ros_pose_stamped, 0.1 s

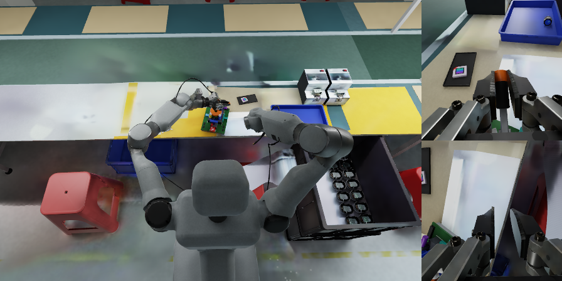R 508 -241 172, 41 -15 -90, -90 -24 -37, 20. L 690 -98 142, 23 -88 -41, -97 -25 0, 12. Camera -160 26 1257, 47 -1 -88, -2 -100 0
right_pose: {position: {x: 0.5079, y: -0.2408, z: 0.1716}, orientation: {x: -0.760, y: 0.611, z: -0.213, w: 0.070}}
right_gripper: {position: 0.0197}
left_pose: {position: {x: 0.6896, y: -0.0983, z: 0.1416}, orientation: {x: 0.665, y: -0.514, z: 0.428, w: 0.332}}
left_gripper: {position: 0.0123}

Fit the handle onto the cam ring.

right_pose: {position: {x: 0.5080, y: -0.2408, z: 0.1718}, orientation: {x: -0.760, y: 0.610, z: -0.213, w: 0.070}}
right_gripper: {position: 0.0195}
left_pose: {position: {x: 0.6915, y: -0.0981, z: 0.1360}, orientation: {x: 0.674, y: -0.514, z: 0.416, w: 0.331}}
left_gripper: {position: 0.0000}
